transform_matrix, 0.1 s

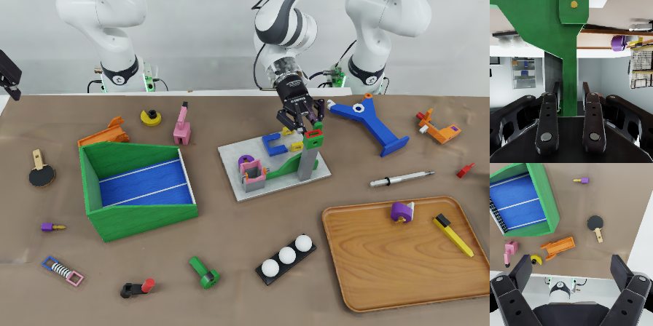R 517 -481 380, -11 4 -99, 4 -100 -5, 88. L 407 162 137, 91 33 -24, -34 94 1, 32. Camera 1030 -45 896, -58 3 -82, 2 100 2
right matrix: 0.993 0.044 -0.114 0.517 0.048 -0.998 0.040 -0.481 -0.112 -0.045 -0.993 0.380; gripper: 0.088
left matrix: -0.229 -0.336 0.913 0.407 -0.072 0.942 0.329 0.162 -0.971 0.009 -0.240 0.137; gripper: 0.032

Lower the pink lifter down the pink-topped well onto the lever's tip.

right matrix: 0.993 0.044 -0.114 0.508 0.048 -0.998 0.040 -0.467 -0.112 -0.045 -0.993 0.366
left matrix: -0.229 -0.335 0.914 0.387 -0.072 0.942 0.328 0.156 -0.971 0.009 -0.240 0.142
